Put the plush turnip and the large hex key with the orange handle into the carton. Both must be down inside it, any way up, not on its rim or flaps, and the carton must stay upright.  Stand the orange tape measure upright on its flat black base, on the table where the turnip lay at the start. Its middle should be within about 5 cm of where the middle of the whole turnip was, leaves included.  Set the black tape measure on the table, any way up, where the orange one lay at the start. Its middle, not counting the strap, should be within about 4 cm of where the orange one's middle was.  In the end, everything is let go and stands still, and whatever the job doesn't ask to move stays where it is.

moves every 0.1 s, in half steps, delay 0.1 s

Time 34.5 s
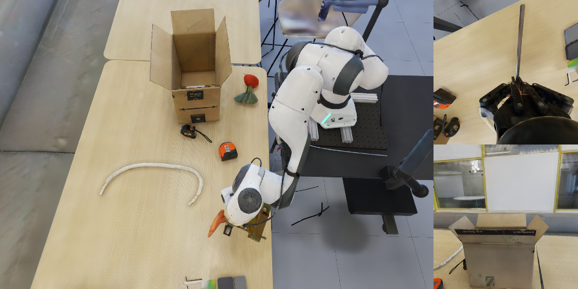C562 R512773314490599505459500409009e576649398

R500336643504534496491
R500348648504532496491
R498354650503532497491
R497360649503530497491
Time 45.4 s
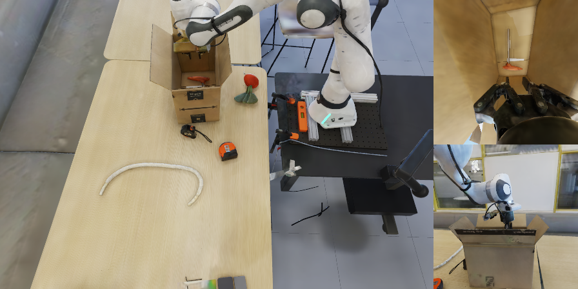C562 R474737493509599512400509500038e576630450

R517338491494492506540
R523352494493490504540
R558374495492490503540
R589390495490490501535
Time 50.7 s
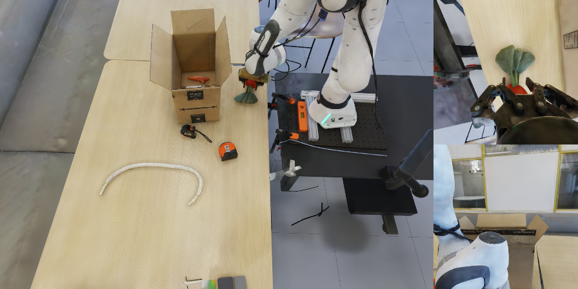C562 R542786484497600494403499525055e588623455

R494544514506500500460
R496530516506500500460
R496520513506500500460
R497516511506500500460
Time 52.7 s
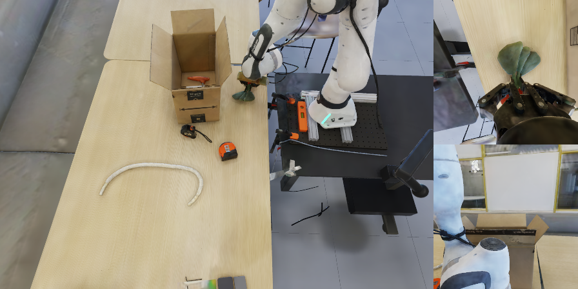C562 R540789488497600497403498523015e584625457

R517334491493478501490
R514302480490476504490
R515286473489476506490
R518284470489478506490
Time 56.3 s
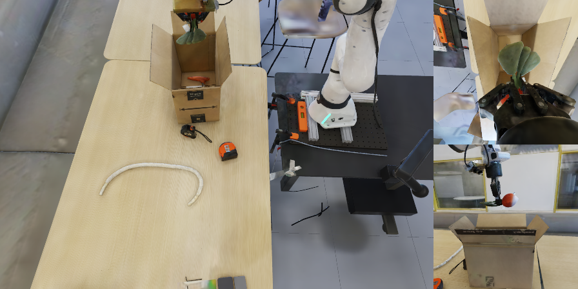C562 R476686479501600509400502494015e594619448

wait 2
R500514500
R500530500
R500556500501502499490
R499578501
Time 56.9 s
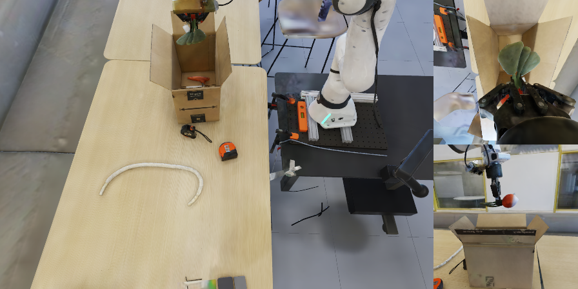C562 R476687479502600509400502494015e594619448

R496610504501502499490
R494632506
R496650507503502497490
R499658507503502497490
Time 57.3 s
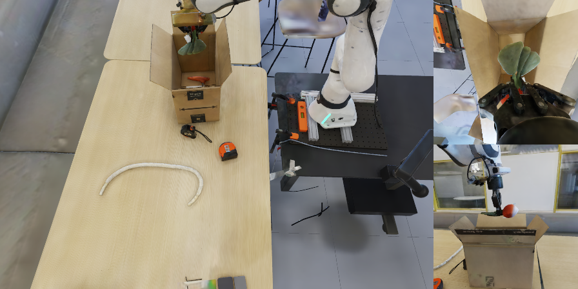C562 R476703479505599509400506495015e590621448

R503660506504502496490
R507658507503502494490
R509658506504500493490
R510656507504500493490
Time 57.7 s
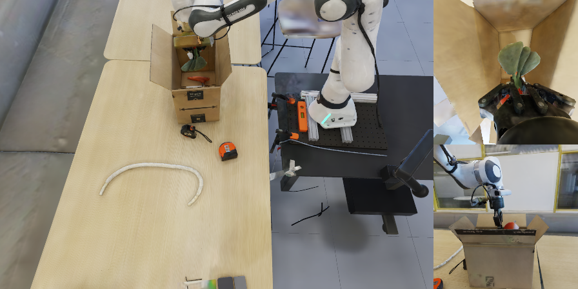C562 R477726480511599510401511496015e582625448

R509656506504500493490
R510656507504500493490
R507652507503500491490
R507648507503498491490
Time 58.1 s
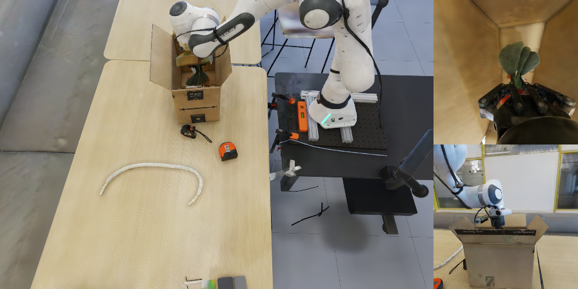C562 R478747480517598510402517497015e574631449

R504628507504498493490
R499612507503500494490
R493590507503500497490
R490574507503500497490
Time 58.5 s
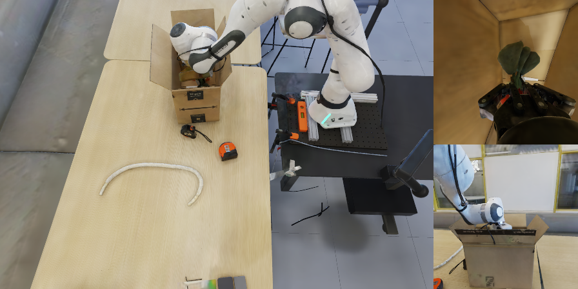C562 R482770481524596511403525497015e565641449

R489558506
R489548506501500499490
R489536503
R492530503
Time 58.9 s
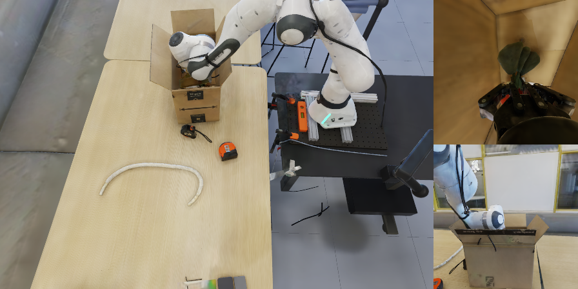C562 R482778481527595512404528497015e560647449

R493520501
R494516500
R494512500500500506540
R494512500499500504540
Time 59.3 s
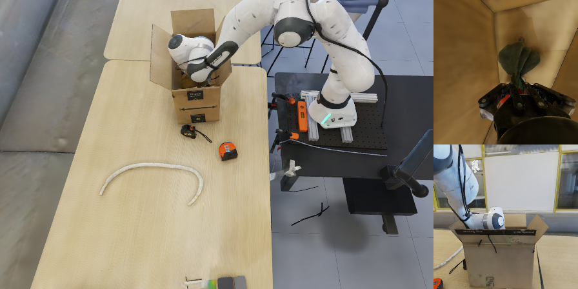C562 R481781482528595512404529497015e559649449

R494512500499500504540
R494510500499500504532
R494508500500500506524
R494506500500500506515
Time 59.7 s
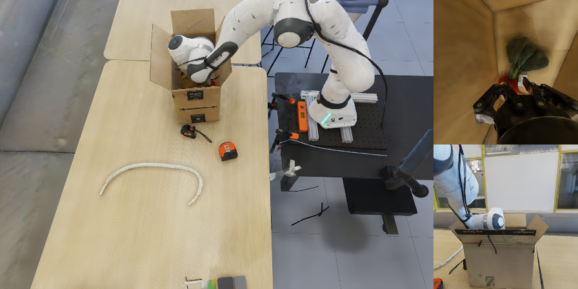C562 R481781482528595512404529497045e559649449

R497506500499500504507
R501504499
R504504499
R506502500
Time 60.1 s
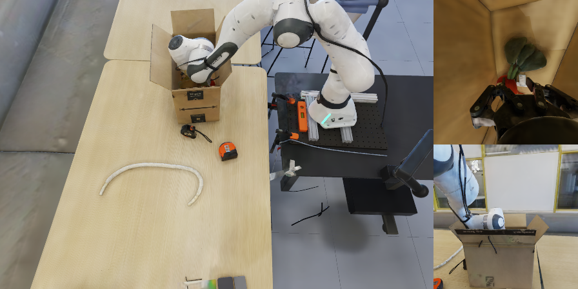C562 R480782482526596512404527497056e558649449

R506500500
R506498500
R504496499
R503496497
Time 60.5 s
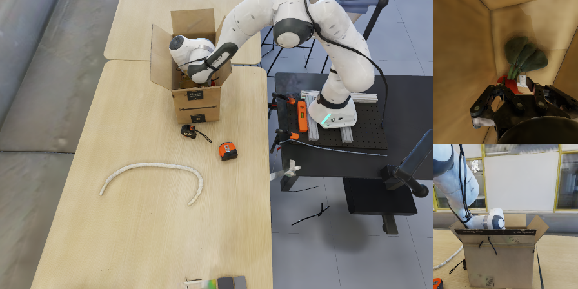C562 R481783482526596512404527497056e559649449

R501494496
R500494497
R500480497
R499466496500500503500
R497432494499500507500
R497404494499498510500
R499366493499498513500
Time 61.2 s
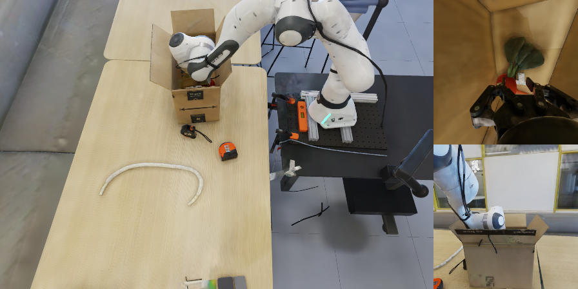C562 R479778482524596512403524498056e561646449

R500340492499498513500
R506324491499498513500
R511318491499496510500
R514318491499496510500
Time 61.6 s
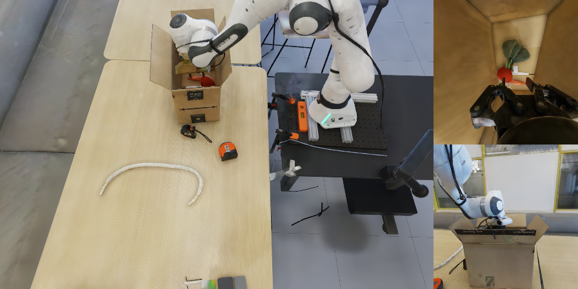C562 R476760481515598511401516498056e568637449

R514320494499496507500
R514324494499494507500
R511326494499494507500
R513340490497478503528
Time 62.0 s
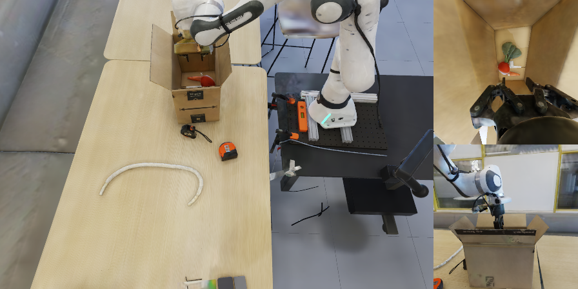C562 R475729480506599510400507497056e583625448

R515352484496462496528
R536380460494440492526
R553404437493424490517
R581434406491414489508
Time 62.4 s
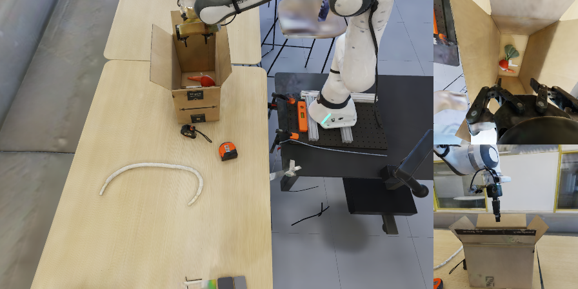C562 R477709478503600509402504482076e592620448

R605454385493410490500
R623476372493410490500
R635488369493412493500
R640500372496416496500
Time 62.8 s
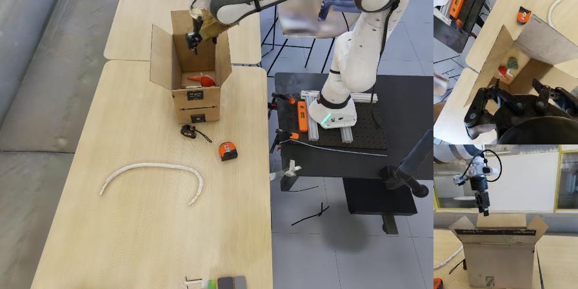C562 R489700460503600506422506438084e607615445

R639506376496420499500
R635512377497424500500
R629516377496426501500
R625520379496428504500
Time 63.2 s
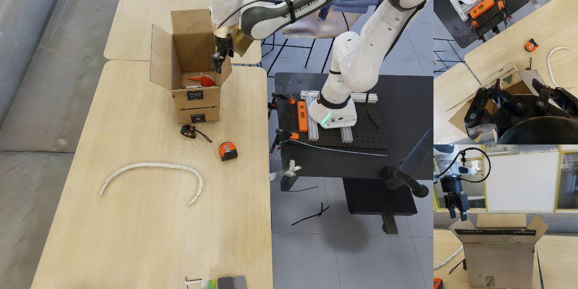C562 R509701440504600505453507412084e625612444

R621524380496430504500
R616528382496428504500
R612532380496424504500
R601544380494416506500
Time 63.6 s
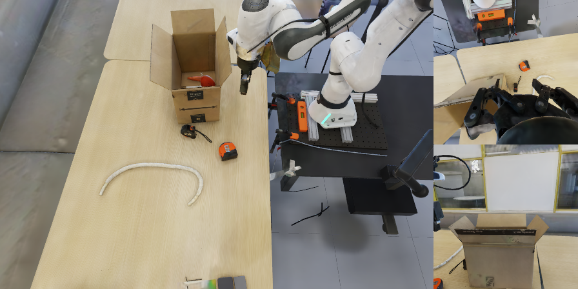C562 R528706420503600505487505401084e640613446

R591556382494410506500
R571572393493406504500
R553582403494402503500
R523594422493400501500
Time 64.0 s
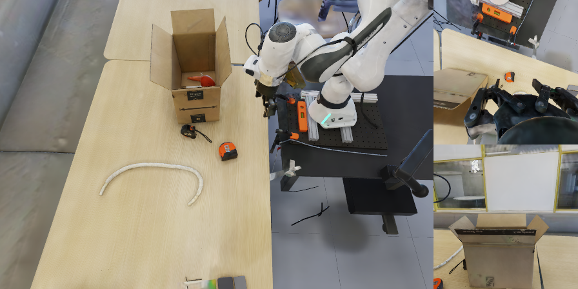C562 R542716402500600503532503405084e646614450

R501604434492400500500
R470618451492400500500
R447632462490400499500
R425638479491404497500
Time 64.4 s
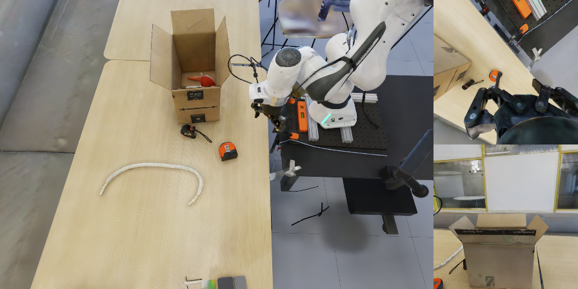C562 R545732394497600499574501433084e638613449

R408644491493408499500
R394640502493414499500
R383634508494420500500
R373630515496426501500
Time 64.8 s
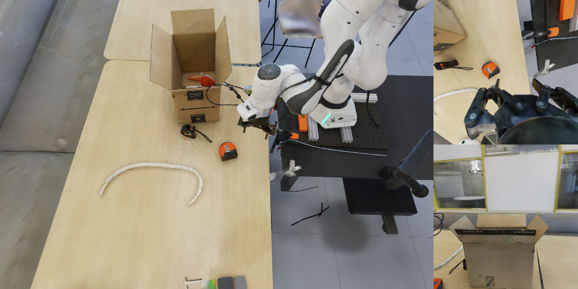C562 R537752394500600493596498472084e618613440

R366630519494430503500
R370622521494438503500
R376614524494444503500
R393590515497456503500
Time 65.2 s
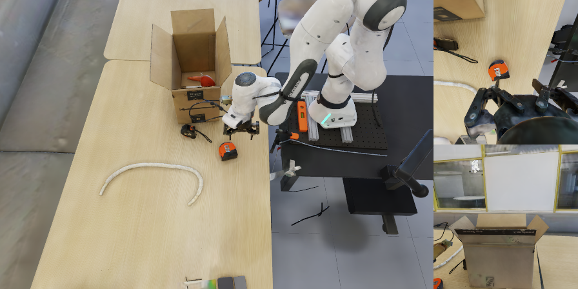C562 R524769399502599489600499505084e597619429

R411570505497466503500
R436544493497478503500
R455524486497486503500
R466512483497492503500
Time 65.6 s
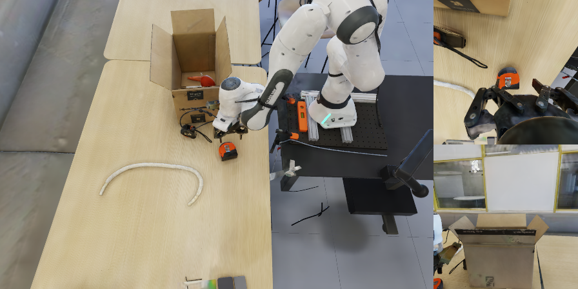C562 R515779403503599489598499520084e585625426

R472506486497494503500
R473504487
R474504489
R477506492
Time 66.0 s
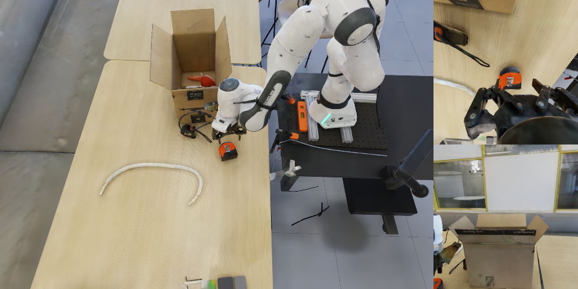C562 R514779402503599489598500522084e584626426

R486506494
R493506499
R499504499
hold
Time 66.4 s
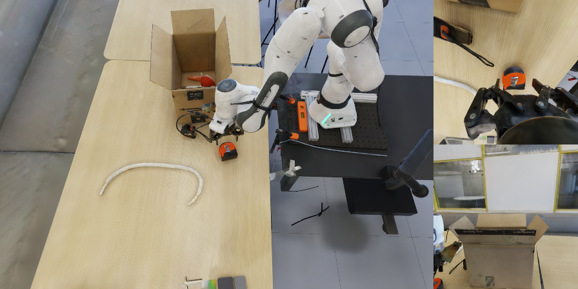C562 R511780401502599488597501523084e582628425

hold
R503496500
R503496500
R503496500
R503496500
R503496500
R503496500
R503496500
R503510500
R503522500
R504540501501498499500
R503558503
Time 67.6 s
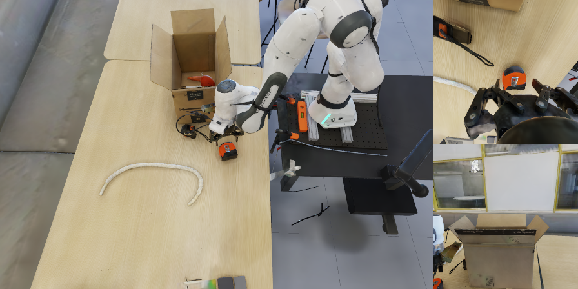C562 R511781401503599488597500523084e581628425

R500568497497496500500
R496574490494496500500
R494564483492496500500
R493554479490498499500
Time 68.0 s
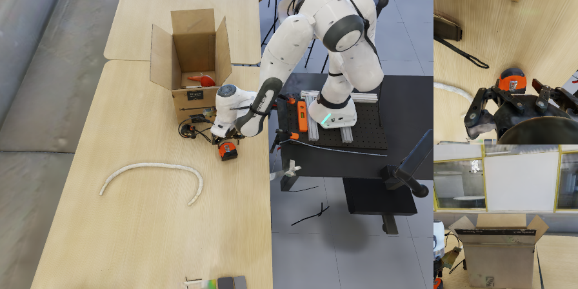C562 R513787400504599486597500524084e577632425

R500544475489498497500
R501538473486498497500
R500530480490498499500
R496522487
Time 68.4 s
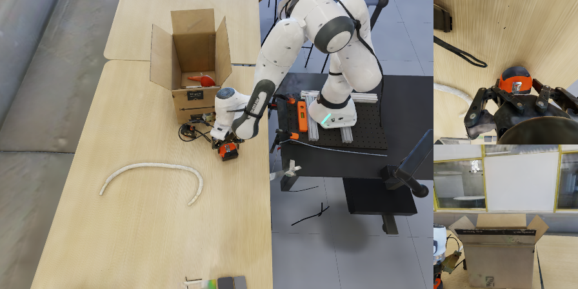C562 R513792396506598480597499525084e573635426

R496518493
R494514494
R496514496501500501460
R494514497501500501460
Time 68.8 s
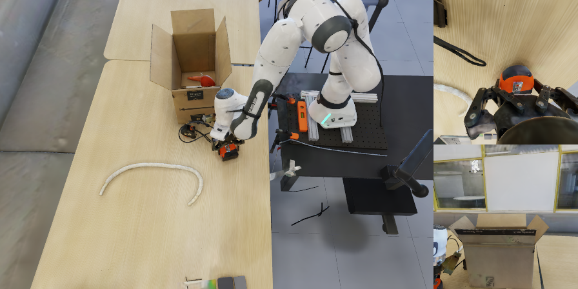C562 R513793395506597478597499525083e571636427

R496514499501500501460
R496514499501500501460
R496514499501500501460
R496514499501500501460
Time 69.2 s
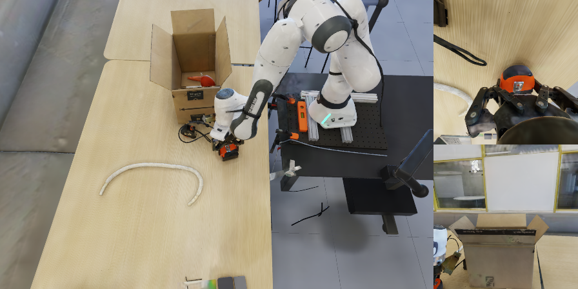C562 R513793395506597478597499525080e571636427

R496514499
R496514499
R496514499
R496514499
R496514499
R496514499
R496514499
R496514499
R496514499
R497500500
R497484500504500501490
R499456501510502501490
R501426504514502500490
R511402520525504500490
R526382534533506498490
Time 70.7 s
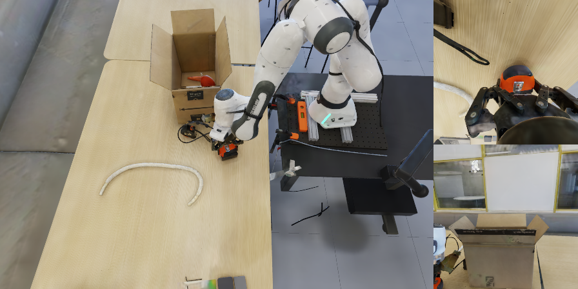C562 R512791395505598482597500526080e574634425

R549390562545508500490
R567404586554512502490
R584428614565514505490
R593448634574516508490
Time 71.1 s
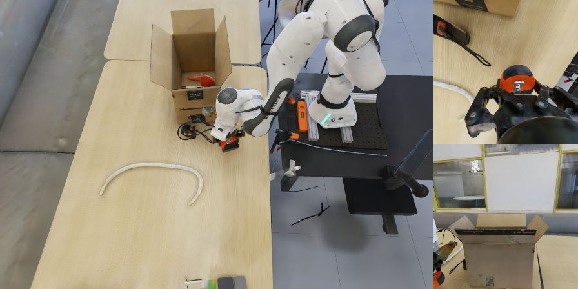C562 R514780403504600504597496524080e584627421

R595458655578518509490
R589462666581518512490
R578462675578518515490
R568462679575516515490
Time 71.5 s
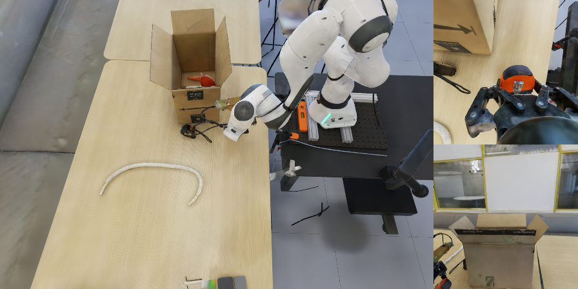C562 R526777424502590543598491516080e592624418

R557464682571516516490
R548468685569514515490
R538470686567512515490
R530472686564510515490
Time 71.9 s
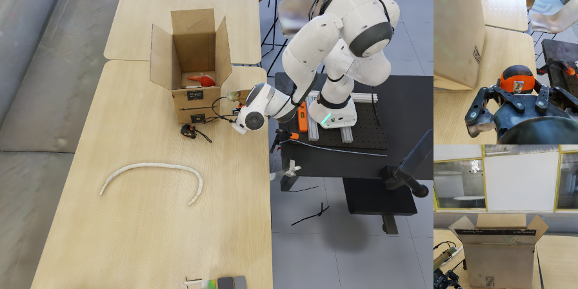C562 R535775447501573568599491508080e592625416

R521474675558508515490
R514474665552508515490
R507482636545506514490
R502490615541504512490
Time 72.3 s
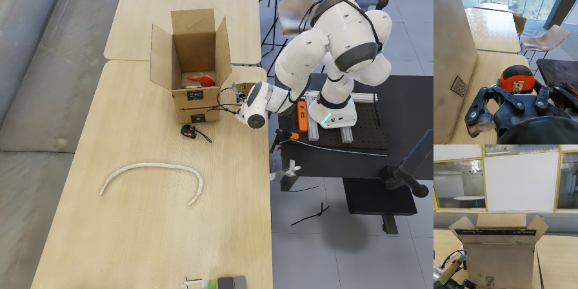C562 R541775474503551586600493501080e585633408

R495504585535502512490
R486514565533500512490
R482520544527498513490
R480524531523498511490
